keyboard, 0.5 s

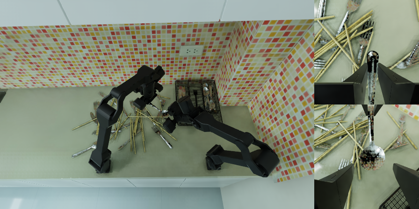R 44 786 428, -57 68 46, 63 -1 78, 56. L -70 796 519, -7 100 1, 63 4 78, 11. Camera 896, -2 84 53, 100 3 0

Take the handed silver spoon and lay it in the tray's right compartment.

R> a19 f13 w16 q1 x2 L> x11
